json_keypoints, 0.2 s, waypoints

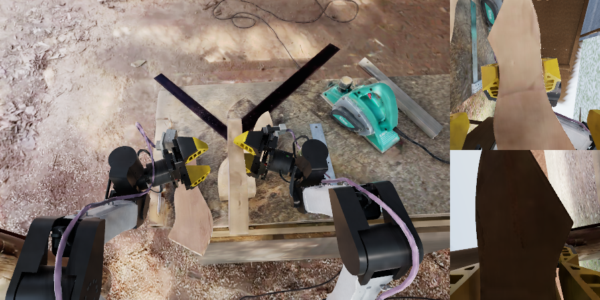R 394 -41 184, 35 94 3, -16 9 -98, 56. L 365 41 193, 29 -96 -2, 9 0 100, 93. Camera 45 5 814, 48 -2 -88, -4 -100 0
{"right": {"points": [352.3, -153.1, 180.2, 400.1, -44.0, 221.2, 387.6, -37.1, 146.1]}, "left": {"points": [329.4, 155.2, 196.2, 369.9, 40.7, 249.6, 359.6, 40.4, 137.1]}}

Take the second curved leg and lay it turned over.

{"right": {"points": [353.2, -153.9, 187.3, 397.4, -43.5, 211.5, 392.1, -39.5, 176.9]}, "left": {"points": [328.0, 153.2, 188.1, 368.4, 38.7, 241.7, 357.9, 38.3, 128.8]}}
